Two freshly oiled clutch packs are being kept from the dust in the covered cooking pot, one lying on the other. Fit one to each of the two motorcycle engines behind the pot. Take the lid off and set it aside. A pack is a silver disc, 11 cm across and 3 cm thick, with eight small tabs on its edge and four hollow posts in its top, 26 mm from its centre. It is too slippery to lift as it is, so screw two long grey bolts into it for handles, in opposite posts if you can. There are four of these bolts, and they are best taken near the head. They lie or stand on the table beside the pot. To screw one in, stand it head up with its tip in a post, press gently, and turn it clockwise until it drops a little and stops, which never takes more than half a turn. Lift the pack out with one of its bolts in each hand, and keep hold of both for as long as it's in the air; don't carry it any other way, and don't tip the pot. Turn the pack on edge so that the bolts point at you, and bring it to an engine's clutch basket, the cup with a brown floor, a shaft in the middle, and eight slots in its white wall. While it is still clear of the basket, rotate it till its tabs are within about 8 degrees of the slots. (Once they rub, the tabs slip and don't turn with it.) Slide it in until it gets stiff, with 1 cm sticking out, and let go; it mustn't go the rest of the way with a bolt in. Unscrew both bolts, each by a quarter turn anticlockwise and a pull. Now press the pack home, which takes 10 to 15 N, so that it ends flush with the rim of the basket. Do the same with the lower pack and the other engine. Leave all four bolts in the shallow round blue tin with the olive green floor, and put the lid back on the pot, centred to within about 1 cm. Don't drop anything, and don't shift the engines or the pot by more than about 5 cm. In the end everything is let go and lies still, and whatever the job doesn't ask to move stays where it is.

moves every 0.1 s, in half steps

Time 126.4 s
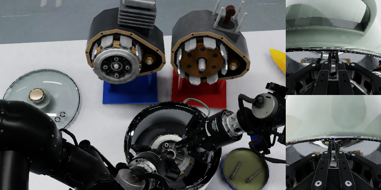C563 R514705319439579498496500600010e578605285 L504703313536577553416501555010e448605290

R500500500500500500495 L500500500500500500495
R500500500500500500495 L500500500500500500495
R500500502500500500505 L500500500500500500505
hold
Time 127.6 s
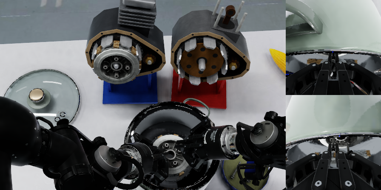C563 R515705321445579526541499591010e584602283 L505703313555577531450501586009e443598288

R502500498500538500500 L498500502500538500500
R500500498500536500500 L498500500500538500500
R500500496500538500500 L498500502500538500500
R500500498500538500500e504522502 L498502500500538500500
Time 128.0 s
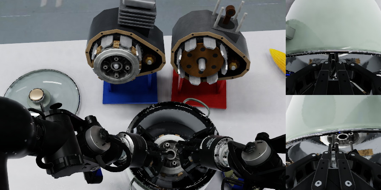C563 R516705321455579541565499576009e584603283 L504703314562577515476501597009e442598288

R498500498500536500500e498524504 L500502498500538500500e496512502
R500500500500538502500 L502502494498538500500e498516502
R500500500500538500500 L502502492498538500500
R500500502500538500500 L505502490498540500500
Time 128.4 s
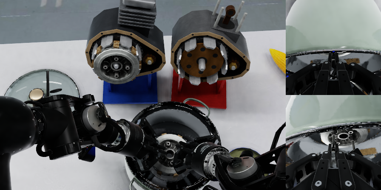C563 R517705321468580551584499554010e582608285 L504703316563577498503500600010e443600288

R500500502500530500500e462502508 L505502486496534500500
R498500502502522500500e462494508 L505504486498526500500
R498498502502510498500 L505502486498514498500
L505502486496506498500
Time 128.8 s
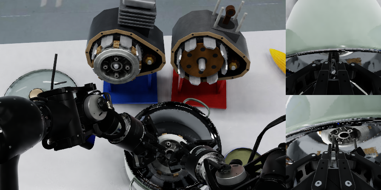C563 R517705321475579555591499543010e577608286 L504703316562578490517499599010e445602289

L505502486
L505502488
L505502488
L505502488
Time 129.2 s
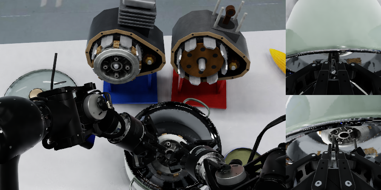C563 R517705321475580555590499543010e576608286 L504703316562577489517500598010e445602289

L505502488
L505502488
L505502488
L505502488
L505502490
L505502490
L505502490
R500500504500500500514 L504500492498500500490
R500500504500500500511 L502500496
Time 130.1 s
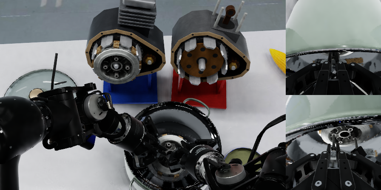C563 R517705322475579556591499542017e576608286 L504703315563577488518501598010e445602289

R498498500500500500506 L500500500
L495498514504498502490
R500500496500492500500e494484500 L495498514
R500500496500486500500e498478498 L495498514
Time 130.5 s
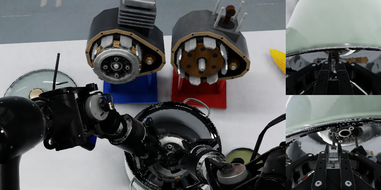C563 R517706321473579554589499546020e576606286 L505703314562577487518502598010e445602289

R500494498500476500500 L495498514
R502494496500468500500 L495498512
R506494498500468500500 L495498512
R506494496500468500500 L495498514
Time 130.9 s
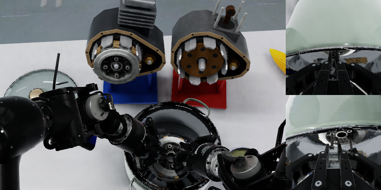C563 R516705319461580546575499566020e580602284 L505703314562577488518501598010e445602289

R506496502502468500500 L495498510e488504499
R506496504502468500500 L496498508e488504499
R504498506500468500500 L500498504
R504500508500468500500
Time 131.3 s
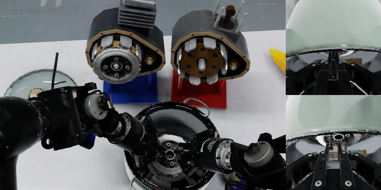C563 R515705318450579534556500583020e583600283 L504703316562578489517500598010e444602289

R504502508502468500500
R504502506502468500500
R502502506500476498500
R502502506500484498500
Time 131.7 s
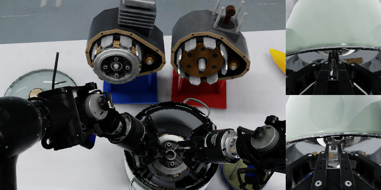C563 R515705319444579524538499592020e583600283 L504703316562578489518500598010e444602289

R500502502500492500480
R502500502500500500480
R502502500500500500491
R502502500500500500491
R502502500500500500491
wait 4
R500496500 L500496500
R500492500 L500492500
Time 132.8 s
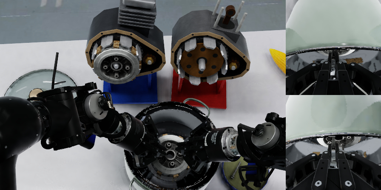C563 R515705319443579522536499593010e583600283 L504703316562578489517500598010e444602289

R500466500502498500491 L500468500502496500490
R500444500504494500491 L500446500504494498490
R500424504508490500491 L500426502508492498490
R500416506510488499491 L500418500510488501490
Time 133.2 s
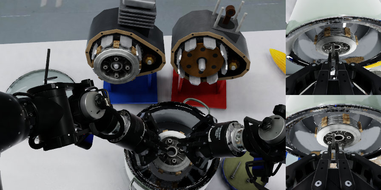C563 R515694318442579521531497595010e585591280 L504692314563578494512497599010e440592286

R498414506512490499491e530450470 L500416500510488501490
R500414506512490501491e532456468 L500418500512490499490e466442466
R504426508518494503491 L504430504518494499490e470452468
R503438510524496501491 L504442506522496501490
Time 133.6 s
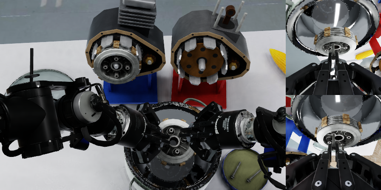C563 R515679319441576526525487596010e590583274 L504677315563578507506487599010e435581280

R504454508530500504491 L506458508528498503490
R505464510534502506491 L505470510534502504490
R506472508534502506491 L506478508536504506490
R506476508536502506491 L506480508536504506490
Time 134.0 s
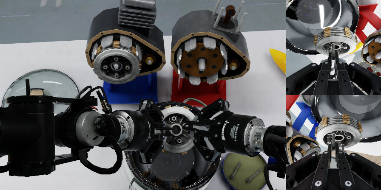C563 R516671322439565545526464589010e594581271 L506670317560576526507463593010e435575277

R506478506536504506491 L506482508536504506490
R506480504534504506491 L506486508536504506490
R506482506534502506491e520532507 L505488510536504506490e512502505
R506484508536502506491e521544511 L505488510536504508490e514508509
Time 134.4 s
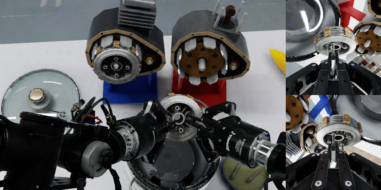C563 R517666325437548561529441576010e597587272 L507666320558568544511440579010e438574277

R509486511534506506491 L509488513536506506490
R511486511532508506491 L511490513536508504490
R515488513534508504491e596634469 L515494517534508504490
R529490516532512506491e593646451 L523492519534510502490
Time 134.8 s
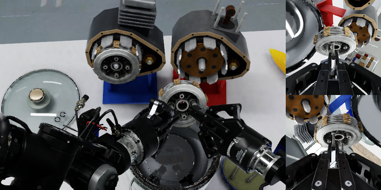C563 R519662328439531573532425558010e606602271 L509663324559557557515423562010e441576279

R535494518528514503491 L529494524534514502490e499550528
R533496520526514501491 L529498526530514500490e481562527
R521498513518510503491e520570465 L517498519518506497490
R518498509514508503491e511554473 L513498515514506499490
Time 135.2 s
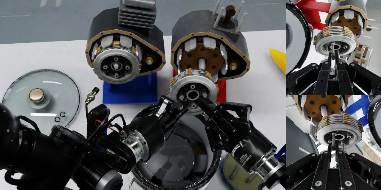C563 R525659332445514583537415539010e615623263 L514661329564544563519412543010e440586284

R517496513514508501491 L515496519516508499490e485536511
R515494515514508501491 L513494521516506499490e483538509
R511494513512506501491 L509494519514504499490
R510494509510504501491 L509494515510504499490
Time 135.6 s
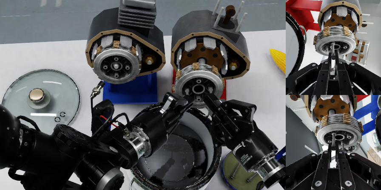C563 R528658335449506586538412529010e616630259 L517660332567538563521408533010e438592286

R510494509510504501491 L509494513510504499490
R509492511510506501491e501530482 L507494514512504499490e480534503
R510494509510506501491e499532482 L507496514512504499490e474540503
R508496506508504500491 L505498510508502498490
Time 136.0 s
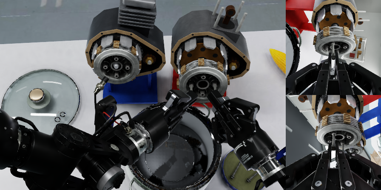C563 R530657336452501588538410522010e616634256 L519660334570533564521406526010e436597286

R504496504 L502498506
R502492504 L502496506e494508500
R500492504 L500496504e494508500
R500492502 L500496504
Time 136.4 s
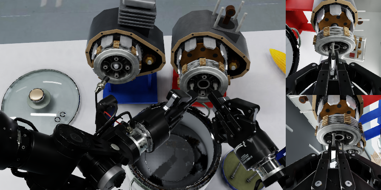C563 R530658337452500588538410521010e616635256 L519660334570533564521406525010e435598286

R500492502 L500496502
R500492502 L500496502
R500496500
R500496500
hold
R498498502500500498491 L500500504500500498490
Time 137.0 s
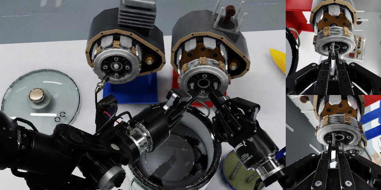C563 R530657337453500588538410520010e616635256 L519659335570532564521405524010e435599286

R498502506498498496491 L500500506
R497504510496498494491 L499502510498498494490
R497502514496498492491e503510488 L499504514496496492490e472540497
R499504520498498494491e501522486 L501504520498496494490e470544496
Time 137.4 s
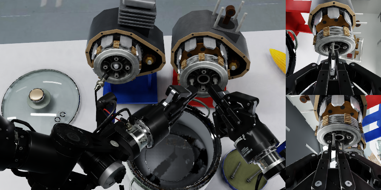C563 R530657340452503588534408522010e616635256 L519659337570530565517405525010e433602286

R499512518 L499510520
R499516520 L501512522
R501512524 L503510526
R501510522e492522494 L503508524e488530497
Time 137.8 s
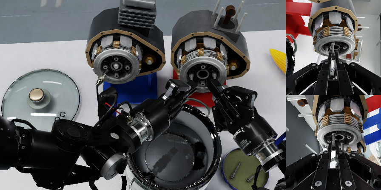C563 R530658344452503587534408522010e615637256 L520661341570530565516405526010e432605286

R499510518e493526490 L501508520e484532495
R499510510 L499506512
R499510510 L499506512
R499510512 L501506514
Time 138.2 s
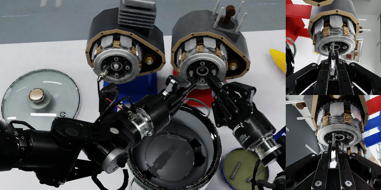C563 R531660347451503587534408522010e613641255 L520662345570530565516405526010e430610286

R499510512 L501506514e494518498
R500508508e494516494 L501506510e492522498
R498508508e494518492 L500506508
R498510502 L500506504
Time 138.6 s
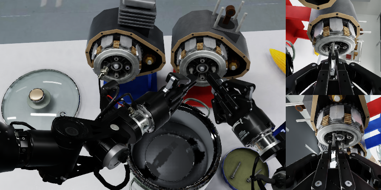C563 R531660349451503587533408522010e613643255 L520663347570529565516405526010e430612286

R498508500
R498504498
R498504498
R498504498
R498504498
hold
R498502500498500500514 L500500500500500500514
R498502500498500500511 L500500500500500500512
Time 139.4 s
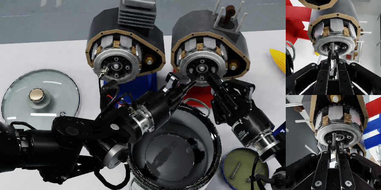C563 R531661349452503587534408522016e612643255 L520663347570529565516405526016e430613286

R498502500500498500508 L500500500500502500510
L500504498
R504504500 L498504498
hold
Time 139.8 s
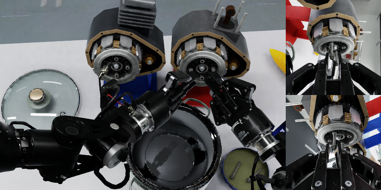C563 R531661349451503587533408522020e612643255 L520663347570529565516405525021e430612286

hold
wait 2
R502502500498502506500 L489496489
R504502500497504512500 L479492479
R504502500497504516500 L459490482500496500506
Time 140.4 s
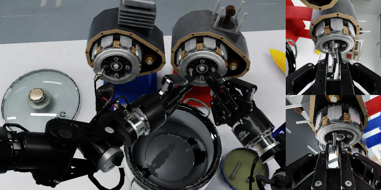C563 R531661349452502588539411523020e612644254 L517662344570530565516405526023e427612284

R504506500497504516500 L445490485500494498506
R504504500498504508480e491524485 L440494495498494498511e447504471
R502504500500502502480e493520486 L442502503498494498509e449510471
R500504500500500502491 L441502511498492496514
